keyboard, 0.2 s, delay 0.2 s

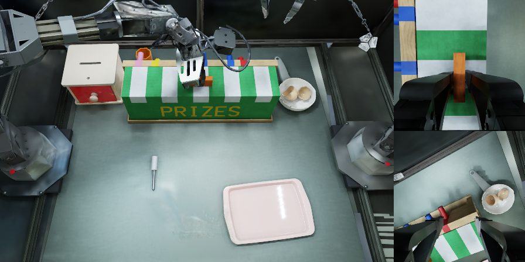R 208 528 592, -1 100 1, 90 1 -43, 45. L 14 616 455, 33 94 0, 1 -1 -100, 14. Camera 770, 0 90 44, 100 -1 0

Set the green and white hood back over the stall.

R> x1 L> r1 z20
